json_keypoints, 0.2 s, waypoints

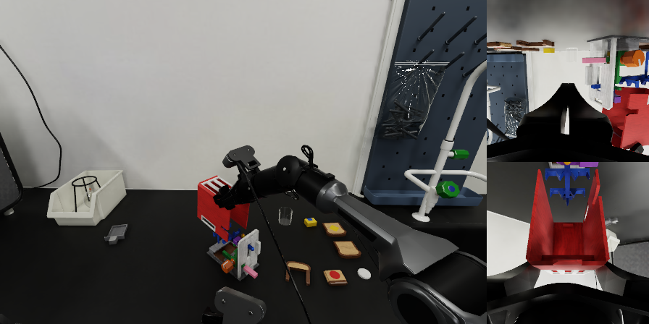R 520 20 221, 58 61 -54, -72 69 0, 74. L 325 -38 73, 90 -35 -27, 37 93 1, 0. Camera -1 -16 531, 92 0 -39, 0 -100 0
{"right": {"points": [450.0, -53.2, 286.5, 553.4, -12.9, 221.0, 485.6, 52.1, 221.3]}, "left": {"points": [217.3, 4.3, 105.3, 328.6, -28.9, 73.6, 321.2, -47.5, 73.4]}}

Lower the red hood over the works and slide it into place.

{"right": {"points": [450.0, -53.1, 281.6, 538.4, 1.5, 216.1, 500.7, 37.7, 216.3]}, "left": {"points": [217.3, 4.5, 105.5, 328.5, -28.7, 73.8, 321.2, -47.3, 73.6]}}
